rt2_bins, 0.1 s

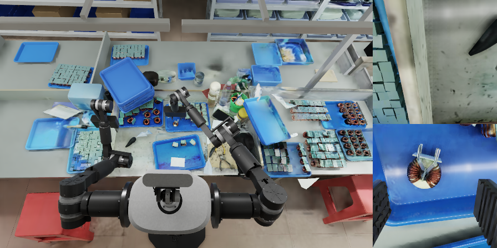R 613 7 107, 11 -4 -99, -4 -100 4, 53. L 483 427 167, -3 -1 -100, -3 -100 1, 80. Camera -107 -45 1378, 47 -1 -88, 1 -100 2

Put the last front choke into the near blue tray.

0 135 112 131 126 127 143 88 128 128 128 128 128 128 0
